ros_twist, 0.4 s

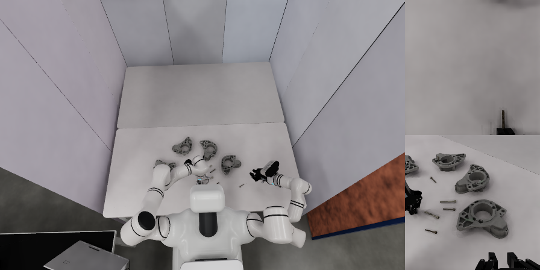R 321 -272 144, 48 47 -74, 67 -74 -4, 20. L 310 25 9, 0 0 -100, 86 -51 1, 6. Camera -110 17 1386, 48 -1 -88, -3 -100 -1

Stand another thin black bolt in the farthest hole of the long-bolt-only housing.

right_twist: {linear: {x: 0.000, y: 0.000, z: 0.000}, angular: {x: 0.00, y: 0.00, z: 0.00}}
right_gripper: {position: 0.020}
left_twist: {linear: {x: 0.000, y: 0.000, z: 0.029}, angular: {x: 0.00, y: 0.01, z: -0.45}}
left_gripper: {position: 0.000}
